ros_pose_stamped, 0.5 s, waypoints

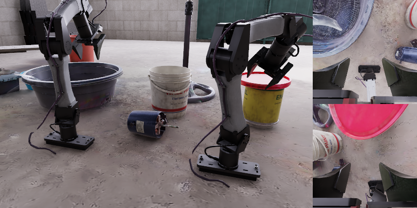R 251 -397 262, 65 13 -75, -33 -83 -44, 77. L 272 353 314, 46 0 -89, 2 -100 1, 87. Camera -708 -272 486, 90 27 -35, 29 -96 0
right_pose: {position: {x: 0.2509, y: -0.3971, z: 0.2619}, orientation: {x: -0.902, y: 0.242, z: -0.319, w: 0.159}}
right_gripper: {position: 0.0768}
left_pose: {position: {x: 0.2718, y: 0.3535, z: 0.3143}, orientation: {x: 0.972, y: 0.011, z: 0.235, w: 0.004}}
left_gripper: {position: 0.0870}

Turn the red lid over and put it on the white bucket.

right_pose: {position: {x: 0.2634, y: -0.4165, z: 0.2438}, orientation: {x: -0.665, y: 0.440, z: -0.453, w: 0.399}}
right_gripper: {position: 0.0674}
